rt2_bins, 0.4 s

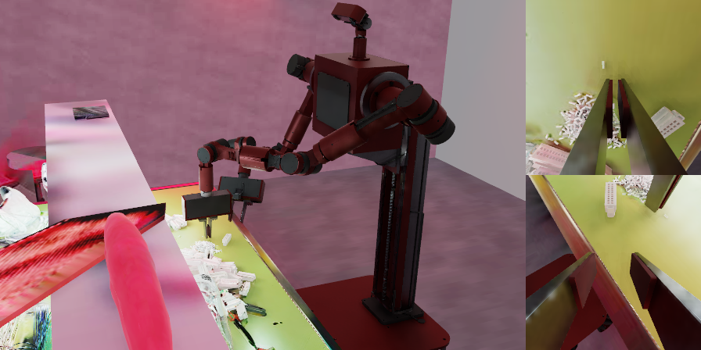R 398 -104 36, 36 53 -77, 82 -57 0, 36. L 517 -49 22, -1 -5 -100, -100 -1 1, 5. Camera 952 1673 878, -33 -88 -34, -94 35 0

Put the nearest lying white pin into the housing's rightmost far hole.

0 128 128 128 128 128 128 153 129 128 122 128 128 128 243
